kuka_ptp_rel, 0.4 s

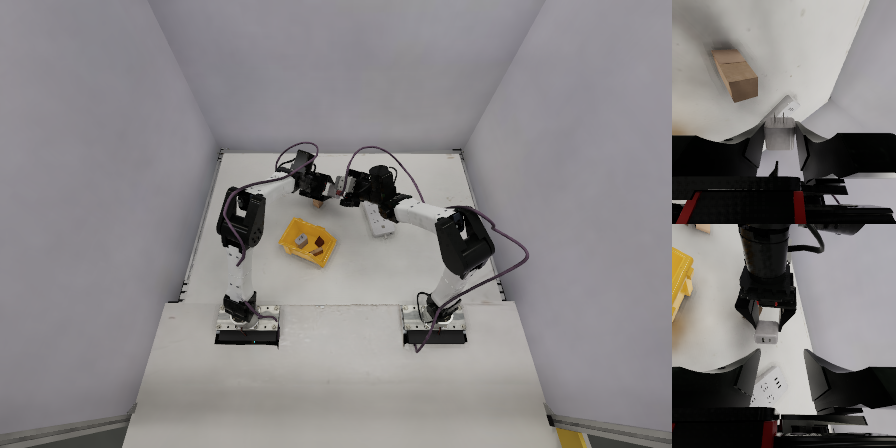R joints 29 101 59 17 -20 -49, 427 -26 172, 56 73 -39, 74 -23 63, 71. L joints -22 120 88 -23 12 -89, 460 41 105, 44 -40 -81, 78 -28 56, 48. Camera -184 18 974, 49 0 -87, 0 -100 0

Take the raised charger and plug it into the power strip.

R: GRIP(70.3)
L: PTP_REL {A1 -0.14, A2 0.00, A3 -0.27, A4 0.23, A5 -0.53, A6 -0.12}
L: GRIP(4.4)
